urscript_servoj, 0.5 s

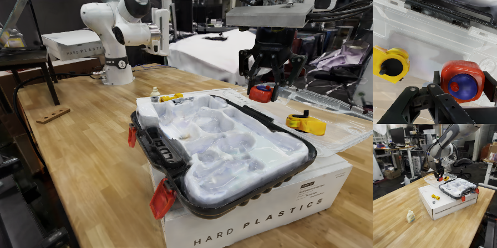R joints -22 35 2 -94 -1 128 -16, 638 -235 168, -2 0 -100, 8 100 0, 53. Camera 196 -368 330, 67 55 -50, 64 -77 0
servoj([-0.3785, 0.6134, 0.0318, -1.6380, -0.0245, 2.2326, -0.2809])
rq_move(96)

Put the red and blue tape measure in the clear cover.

servoj([-0.3818, 0.6626, 0.0337, -1.6363, -0.0188, 2.3015, -0.2825])
rq_move(216)
